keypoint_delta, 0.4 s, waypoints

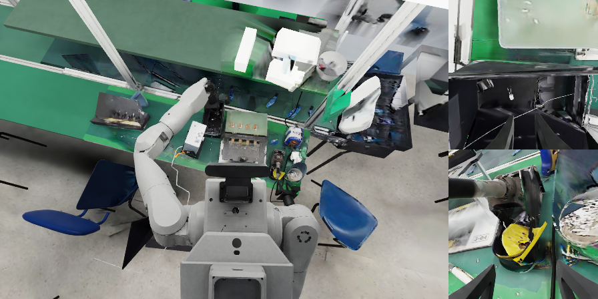R 333 1373 217, -13 39 91, 93 37 -3, 57. L -56 1280 651, 22 96 -17, -10 -15 -98, 19. Camera 1436, -1 95 30, 100 1 0

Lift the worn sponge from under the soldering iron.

R491504510506500501497497501 L497487501502500500500500510
